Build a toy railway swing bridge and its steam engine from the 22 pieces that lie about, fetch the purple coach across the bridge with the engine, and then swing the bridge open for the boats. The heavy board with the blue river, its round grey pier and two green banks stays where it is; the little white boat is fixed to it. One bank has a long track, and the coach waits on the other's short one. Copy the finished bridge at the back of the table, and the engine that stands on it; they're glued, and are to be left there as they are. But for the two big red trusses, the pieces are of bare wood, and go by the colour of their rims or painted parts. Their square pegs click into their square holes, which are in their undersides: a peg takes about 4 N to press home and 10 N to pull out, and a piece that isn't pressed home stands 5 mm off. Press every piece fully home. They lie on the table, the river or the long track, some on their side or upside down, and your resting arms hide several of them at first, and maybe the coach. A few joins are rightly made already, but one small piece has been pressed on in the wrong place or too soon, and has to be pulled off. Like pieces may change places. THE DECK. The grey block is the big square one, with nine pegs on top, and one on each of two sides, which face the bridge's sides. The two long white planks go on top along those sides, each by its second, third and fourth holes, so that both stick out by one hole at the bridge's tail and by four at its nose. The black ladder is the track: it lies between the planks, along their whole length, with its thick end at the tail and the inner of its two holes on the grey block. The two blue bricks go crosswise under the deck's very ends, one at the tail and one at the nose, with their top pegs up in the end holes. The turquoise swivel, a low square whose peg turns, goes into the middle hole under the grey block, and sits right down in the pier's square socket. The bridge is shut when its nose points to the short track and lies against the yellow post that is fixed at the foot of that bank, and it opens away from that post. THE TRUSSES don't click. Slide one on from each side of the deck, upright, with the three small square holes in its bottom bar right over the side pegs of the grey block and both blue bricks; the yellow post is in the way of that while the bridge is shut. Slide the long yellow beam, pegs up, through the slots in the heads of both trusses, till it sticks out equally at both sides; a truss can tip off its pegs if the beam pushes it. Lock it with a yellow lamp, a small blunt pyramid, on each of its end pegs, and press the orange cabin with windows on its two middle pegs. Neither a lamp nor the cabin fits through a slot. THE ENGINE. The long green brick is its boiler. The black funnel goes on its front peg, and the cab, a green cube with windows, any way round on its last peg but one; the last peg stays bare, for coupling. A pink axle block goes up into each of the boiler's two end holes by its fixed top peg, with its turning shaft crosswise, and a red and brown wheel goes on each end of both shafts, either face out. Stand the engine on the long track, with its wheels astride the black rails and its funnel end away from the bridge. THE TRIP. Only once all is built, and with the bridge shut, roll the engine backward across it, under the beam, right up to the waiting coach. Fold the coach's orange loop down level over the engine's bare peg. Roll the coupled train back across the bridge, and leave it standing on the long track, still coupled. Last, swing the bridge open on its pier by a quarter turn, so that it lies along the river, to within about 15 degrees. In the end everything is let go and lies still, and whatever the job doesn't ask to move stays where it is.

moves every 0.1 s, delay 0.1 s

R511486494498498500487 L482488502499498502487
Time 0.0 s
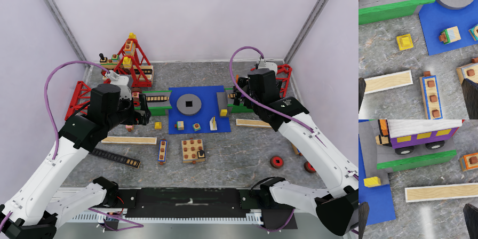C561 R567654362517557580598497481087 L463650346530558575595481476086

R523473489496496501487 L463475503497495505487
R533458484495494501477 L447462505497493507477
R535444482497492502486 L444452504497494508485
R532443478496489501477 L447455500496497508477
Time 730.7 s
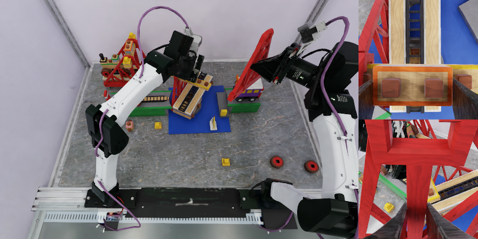C561 R555609361425502566563530571016 L510652392537566566587499451063

R477493514532489489490
R475500516532490490490
R476509518529491491490
R477514518526493493490
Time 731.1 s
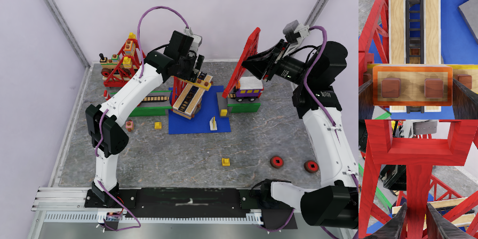C561 R548611366417495556556506583016 L510652392537566566587499451063

R480517517521495494490
R482518515518496496490
R485520513514497497490
R487524512511498498490
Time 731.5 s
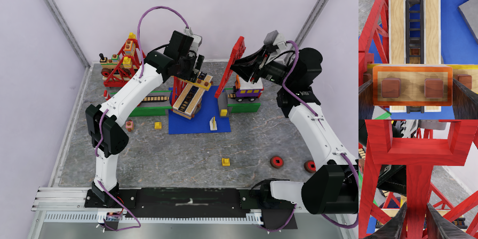C561 R542620371413493549549493587016 L510652392537566566587499451063

R488526510507499498490
R488528509505500499490
R490528508504501499490
R491529508502502499490
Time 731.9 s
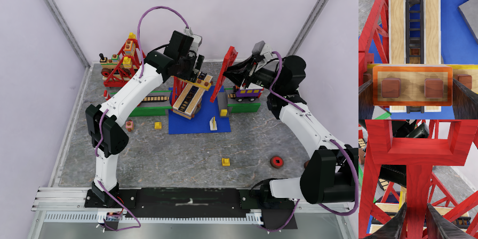C561 R538631374411494546546492588016 L510652392537566566587499451063

R493531508501503499490
R494531507500503500490
R495532505498503500490
R495533504497503500490
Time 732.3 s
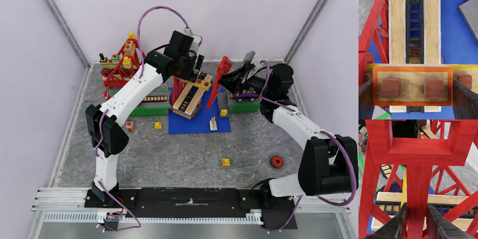C561 R536644375411498546546497589016 L510652392537566566587499451063

R495532503498503500490
R495532502499502500490
R497532502
R499532503503502500490
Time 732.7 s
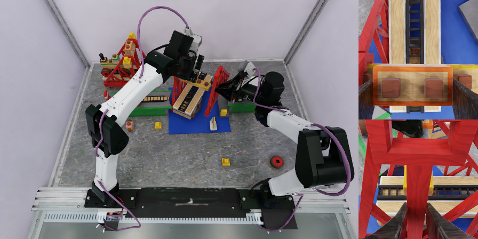C561 R535657375412502547547504588016 L510652392537566566587499451063

R498528503505502501490
R498524503507502501490
R498511503507502501490
R497515502504501501490
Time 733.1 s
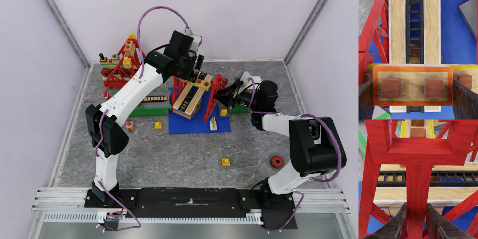C561 R535667375412502548548503588016 L510652392537566566587499451063

R497511502504501501490
R497510502505501501490
R497506500504501501490
R497502500505501501490
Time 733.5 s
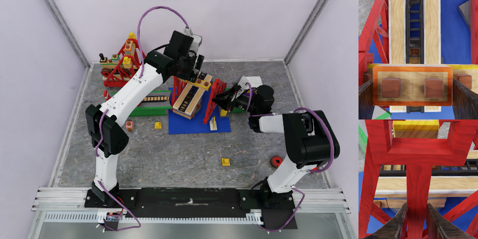C561 R534674376412503548548504588016 L510652392537566566587499451063

R497500501505501501490
R497502501505501501490
R497504501503501501490
R497505500503501501490
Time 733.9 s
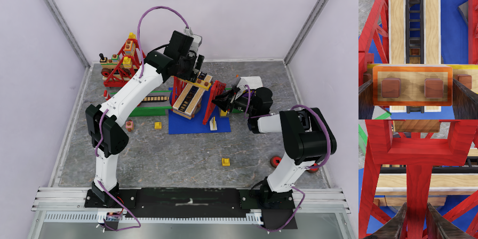C561 R534676376412502548548503588016 L510652392537566566587499451063

R497503500504501501490
R497501500504501501490
R498499500503501501490
R498498500
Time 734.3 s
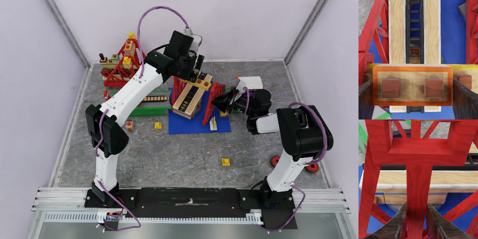C561 R534678376412502548548502588016 L510652392537566566587499451063

R498498499
R498498499
R498498499
R498498500
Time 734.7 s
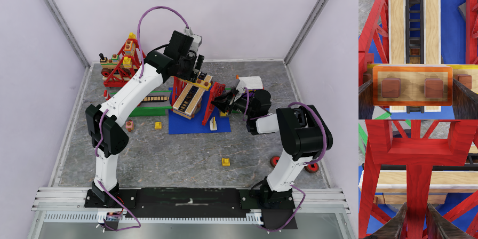C561 R534678376412501548548501588016 L510652392537566566587499451063

R499498500
R500498501
hold
hold
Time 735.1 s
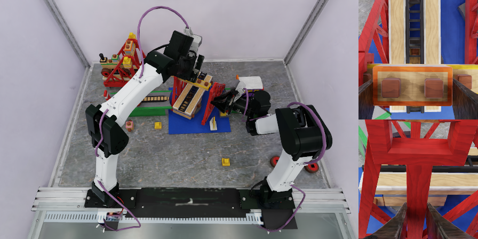C561 R533678376412500548548500588016 L510652392537566566587499451063

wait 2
R499500501
R497500501
R495500502
R494500503
R495500504
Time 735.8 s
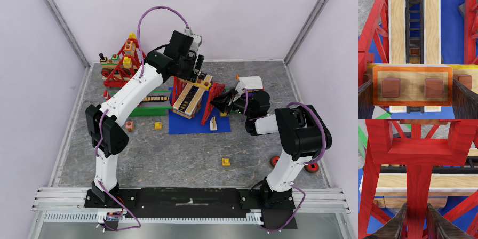C561 R533678376412500548548501588016 L510652392537566566587499451063

R495498506
R495497507501499500490
R494498507
R494497508
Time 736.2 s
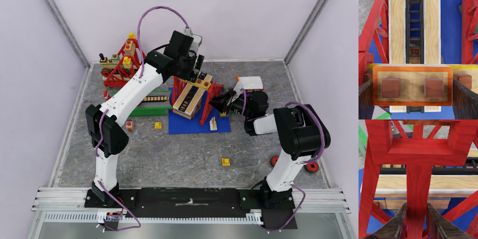C561 R531679376412500548548501588016 L510652392537566566587499451063

R494497507
R495497506
R496497506
R497497505
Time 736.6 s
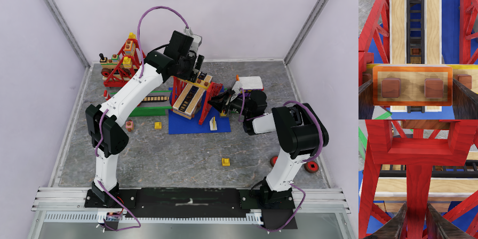C561 R530679377412500548548500588016 L510652392537566566588499452063

R497497505
R497497505
R497497505
R498497504
R498497503
R499498502 L502499499
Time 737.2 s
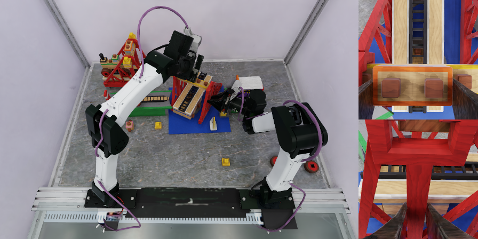C561 R530678378412500548548500588016 L510652392536566566588500452063

L502499499
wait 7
R499500500
R497501501
R496501502
R494501503
R492501504
